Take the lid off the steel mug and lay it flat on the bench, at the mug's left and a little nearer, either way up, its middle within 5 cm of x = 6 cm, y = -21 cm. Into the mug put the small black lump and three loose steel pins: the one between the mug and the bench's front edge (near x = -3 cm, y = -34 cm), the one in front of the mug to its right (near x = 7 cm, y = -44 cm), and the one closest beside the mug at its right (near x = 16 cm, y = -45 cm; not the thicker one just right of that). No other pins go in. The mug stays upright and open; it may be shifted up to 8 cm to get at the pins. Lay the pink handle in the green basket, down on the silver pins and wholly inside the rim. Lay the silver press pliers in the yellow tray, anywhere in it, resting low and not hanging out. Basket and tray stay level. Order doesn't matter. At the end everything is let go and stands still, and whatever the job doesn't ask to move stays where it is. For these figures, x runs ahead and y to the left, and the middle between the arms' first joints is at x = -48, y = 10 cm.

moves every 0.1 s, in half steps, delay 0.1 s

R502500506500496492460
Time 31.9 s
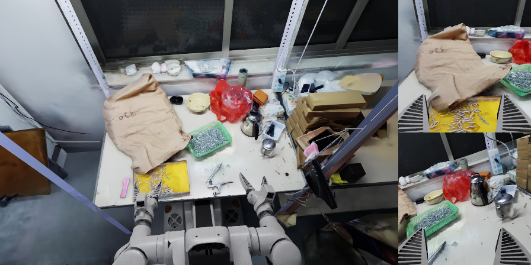C556 R559792380492539592596529496119e554754218 L428792372492536593600501508118e387728228

R504500510498492484460
R504500516497486474460
R505498522497482468460
R505496526495482466466
R505494528497482466491e587550554
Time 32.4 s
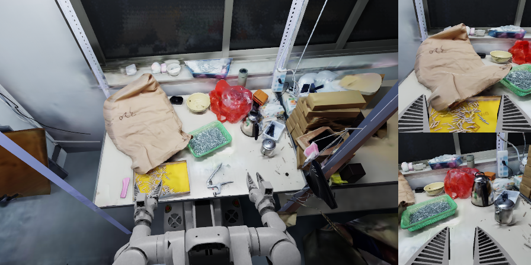C556 R561794383491544589599508506030e565762224 L428792372492536593600501508118e387728228

R505492528497480466500e595540558
R501498526495478466500
R503496526497480464500
R503494526497480464500
R509494526497480464500
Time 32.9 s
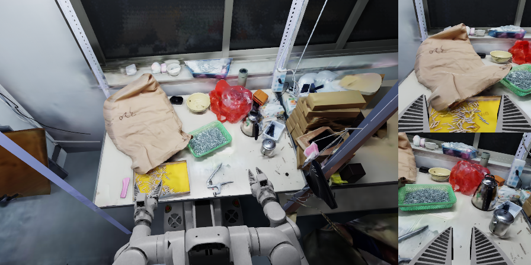C556 R562794388490550586596482522030e584770238 L428792372492536593600501508118e387728228

R509494528497480464500e590498578
R509496526497480464500e592484580
R509498526497480464500
R509500524495480464500
R511500524495480464500
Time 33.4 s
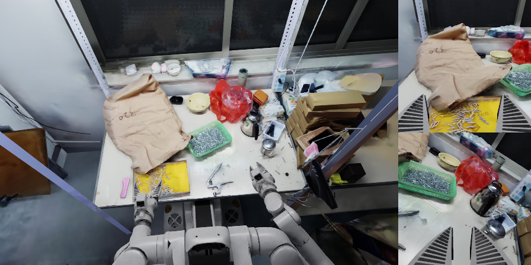C556 R564794394492556583581455538030e604769257 L428792372492536593600501508118e387728228

R511498526497480464500e576442580
R513500526497482464500e574430578
R511502522495480464500
R513500524495480464500
R513504522495480464500
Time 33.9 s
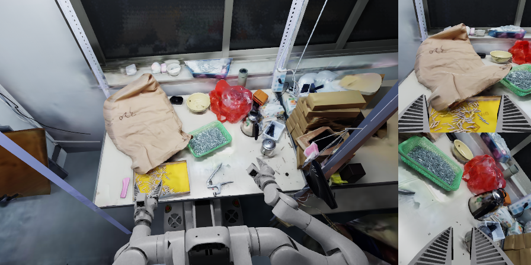C556 R566794400496560580556436552030e620755276 L428792372492536593600501508118e387728228

R515504522495482462500
R512506520495482464500e526418567
R513502522495480464500e517420560
R504518512491480464500
R506520510491480464500
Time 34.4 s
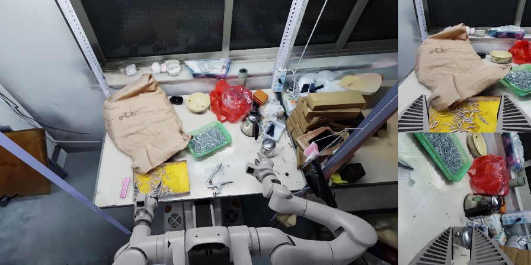C556 R570793406503563578525424561030e627738290 L428792372492536593600501508118e387728228

R512508518493480464500
R514516514491482466500
R517502532489476470500
R519492548487470474500e498520488
R525522529479472476500e498524484
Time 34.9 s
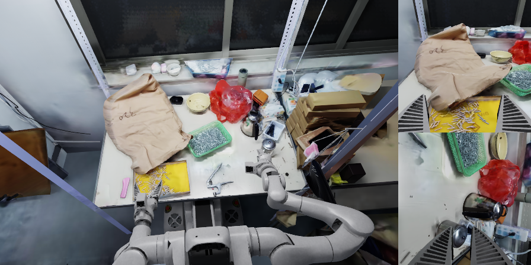C556 R573795412505567574491427567030e627735294 L428792372492536593600501508118e387728228

R527510535482474482500
R527498543484472482500
R527504537484472482500
R525508535482472482500
R527506537482470480500
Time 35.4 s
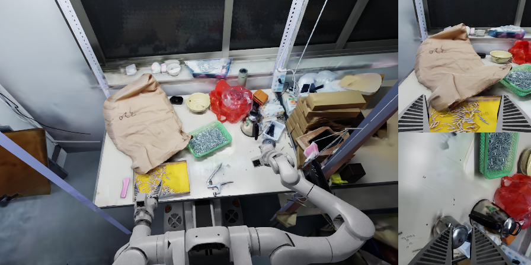C556 R579800420501579561462444573030e626737296 L428792372492536593600501508118e387728228

R529490547486470480500
R527468561490470482500
R532462569490466480500e478536585
R536462573487462478500e462556601
R530466577485460476500e449556615
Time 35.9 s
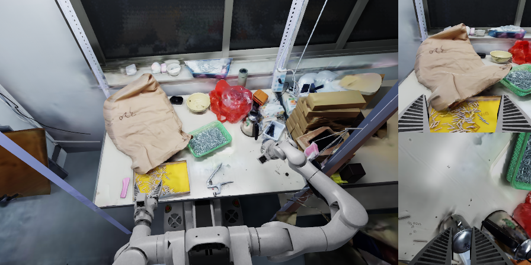C556 R586807423501589546439464571030e624738309 L428792372492536593600501508118e387728228

R524468575485458478500e447528623
R520466576487460478500e455488617
R522464570492466482500
R515456554500482490500
R511474538498486492500
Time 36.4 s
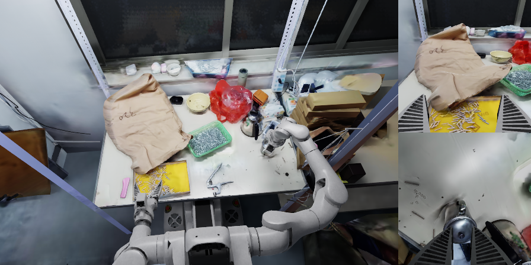C556 R593807435504594533416485553030e615742331 L428792372492536593600501508118e387728228

R515494526492484490500
R515488530494486490500
R509484526498490494500
R506490518498490494500
R506500512496492494500e489474524
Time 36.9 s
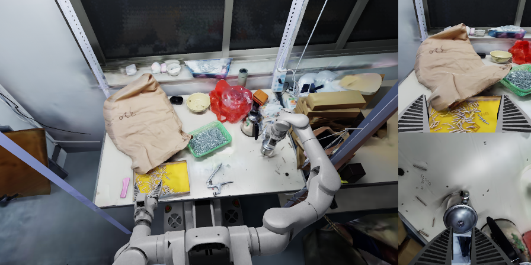C556 R596806440508596528410494543030e610737341 L428792372492536593600501508118e387728228

R504500512494492496500e489470524
R507482522500492498500
R500486520500492496500
R504500510496494494500
R500500506e492482514
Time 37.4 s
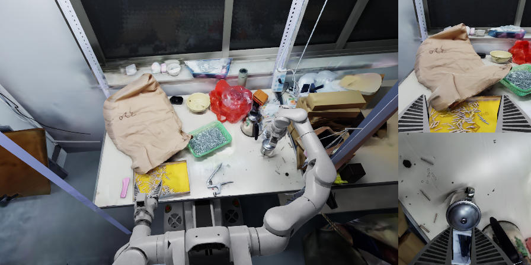C556 R598807442510596525407500537030e606733346 L428792372492536593600501508118e387728228

R502498504e502484504
R498486510
R500492504
hold
hold
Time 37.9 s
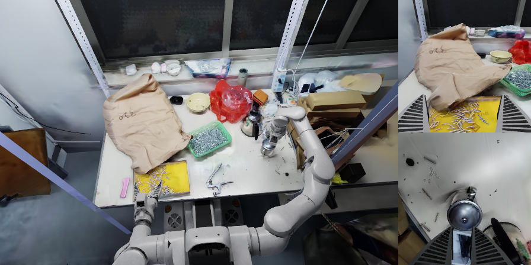C556 R598807442511596524407502536030e605732348 L428792372492536593600501508118e387728228

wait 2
R498518506
R498536508
R502530504
R500530500
R502532502e500496500
R502530500e502492500
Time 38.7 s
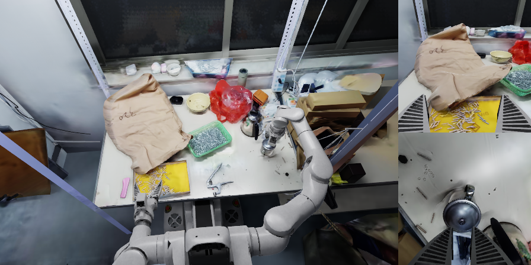C556 R598813443510597524407501536030e604733348 L428792372492536593600501508118e387728228

R504508510
R502510506
R502514500
R502516498
R502518498
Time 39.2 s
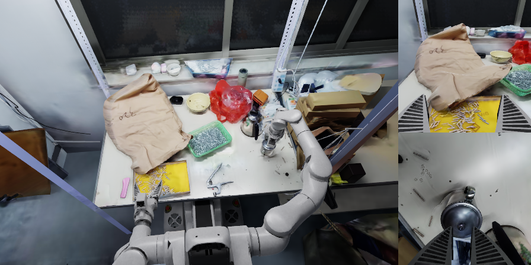C556 R598816445510596525407500536030e605732348 L428792372492536593600501508118e387728228

R502516496
R502514496
R504512498e504492498
R502512498e504490500
R498496506
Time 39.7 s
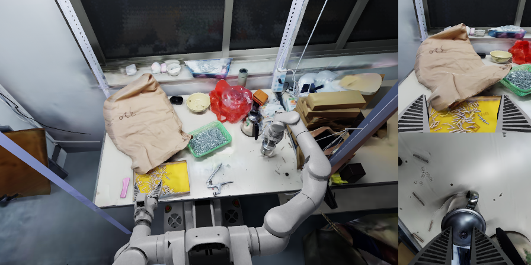C556 R598820444511597523407502536030e605733348 L428792372492536593600501508118e387728228

hold
R498504498
R500504498
R502504498
R502504498
R502504498
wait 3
R500500500500498500470
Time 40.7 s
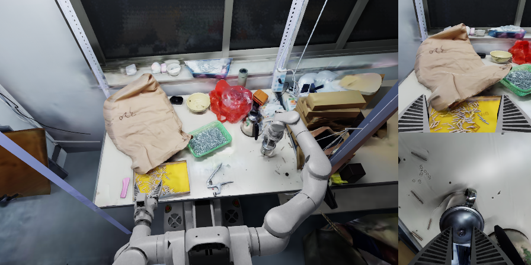C556 R598819444511596524407501537030e605732348 L428792372492536593600501508118e387728228

R500500500500498500470
R500500498500500500489
R500500498500500500489
R500500500500500500489
R500484500
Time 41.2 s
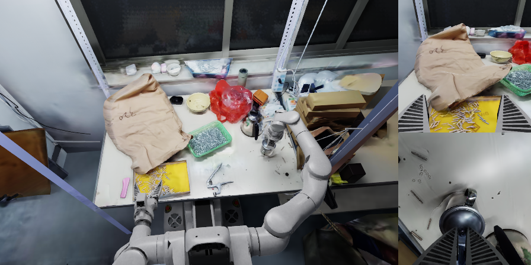C556 R598819444510596524407501536013e605732348 L428792372492536593600501508118e387728228

R500468498
R476472485
R453482469
R445492461
R445500457
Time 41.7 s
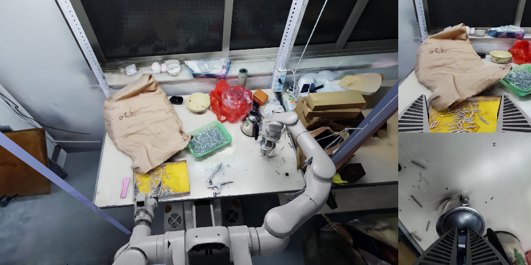C556 R591815439511596524407502536013e608730344 L428792372492536593600501508118e387728228

R443500455
R463500471e516484486
R463502473e514482488
R449488475
R439494461
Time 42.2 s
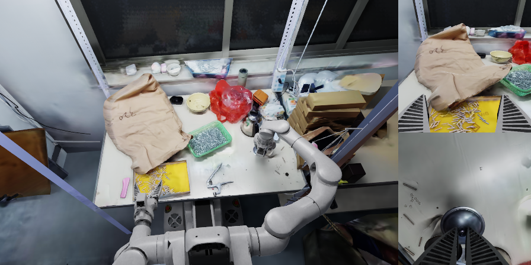C556 R578816430511596524407501536012e613730340 L428792372492536593600501508118e387728228

R463502471
R475530477
R477556479
R475564477e500508498
R482560484e498504500
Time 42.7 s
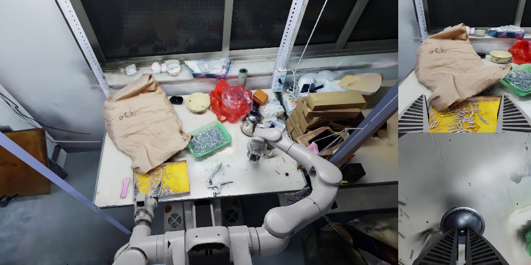C556 R572824423511597524407502536012e613731338 L428792372492536593600501508118e387728228

R490538506
R494534508
R498524500
R498522498
R498522500
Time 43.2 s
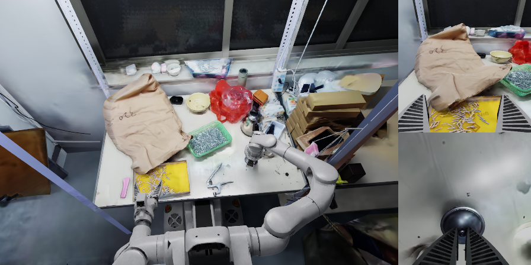C556 R570833423511596524407501536012e613733338 L428792372492536593600501508118e387728228

R498522500
R498514500e498490504
R500512500e500488504
R494498514
R494504508
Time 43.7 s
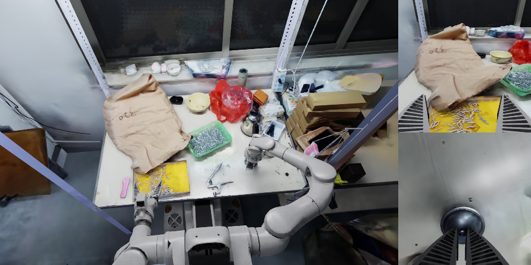C556 R570838422511597524407502536012e612733339 L428792372492536593600501508118e387728228

R498506502
R500506502
R500508500
R498510500
R498508500
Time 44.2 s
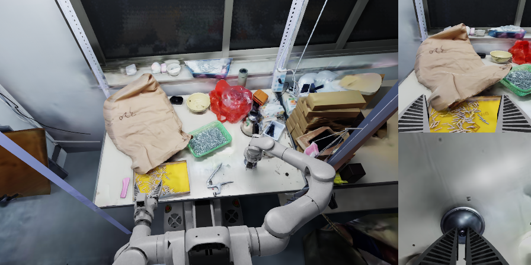C556 R570839423511597524407501536012e612733339 L428792372492536593600501508118e387728228

R498504502e500490504
Re500490504
R500500500
R500500500500500500490
R500502496
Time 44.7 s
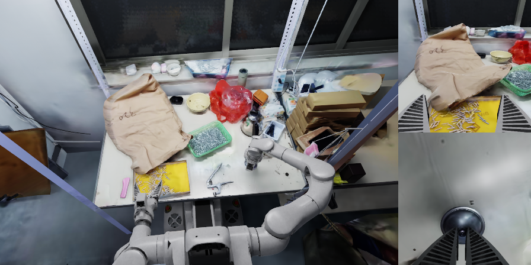C556 R571841422511597523407502536013e612732339 L428792372492536593600501508118e387728228

hold
R500500496500500500515
R500500496500500500515
R498500498498500500513
R500500502
hold
